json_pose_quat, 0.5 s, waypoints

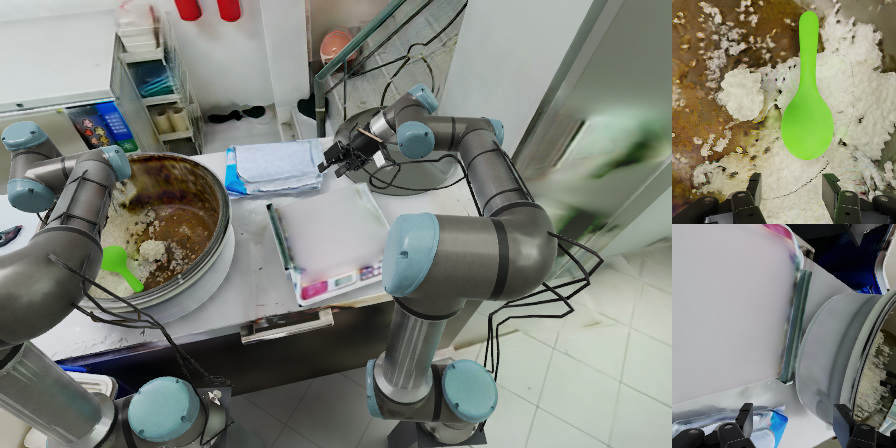R 557 -47 267, -6 72 -69, -34 64 69, 69. L 489 591 177, -1 0 -100, -70 72 1, 54. Camera -171 -18 1081, 56 -4 -82, -6 -100 1
{"right": {"position": [0.557, -0.047, 0.267], "rotation": [0.042, -0.171, 0.904, 0.391], "gripper": 0.069}, "left": {"position": [0.489, 0.591, 0.177], "rotation": [0.003, 0.376, -0.926, -0.002], "gripper": 0.054}}

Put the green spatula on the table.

{"left": {"position": [0.396, 0.537, 0.086], "rotation": [0.003, 0.377, -0.926, -0.002]}}
